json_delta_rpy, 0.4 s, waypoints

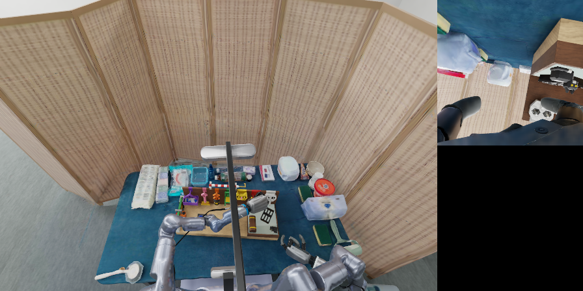R 275 -352 136, 89 -19 -41, 12 97 -20, 72, tips -16 84 134, -23 147 134, -28 81 85, -45 82 78, -63 85 72. L 457 -192 207, 65 -8 -75, 1 -99 12, 64, tips -2 82 133, 13 139 149, 16 84 79, 34 90 74, 51 88 66. Camera -105 22 1252, 69 -2 -73, -5 -100 -2

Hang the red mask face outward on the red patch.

{"right": {"position": {"x": 11.3, "y": -54.5, "z": 36.6}, "rotation": {"roll": 10.9, "pitch": 6.6, "yaw": -22.2}, "grip": 0.75, "thumb": {"thumb_x": 0.0, "thumb_y": 0.1, "thumb_z": -0.1}, "index": {"index_x": -0.1, "index_y": -0.9, "index_z": 0.1}, "middle": {"middle_x": 0.0, "middle_y": 0.0, "middle_z": -0.1}}, "left": {"position": {"x": -0.1, "y": -0.1, "z": 0.2}, "grip": 0.19, "thumb": {"thumb_x": 0.1, "thumb_y": -0.5, "thumb_z": 0.4}, "index": {"index_x": 0.0, "index_y": 0.1, "index_z": 0.0}}}
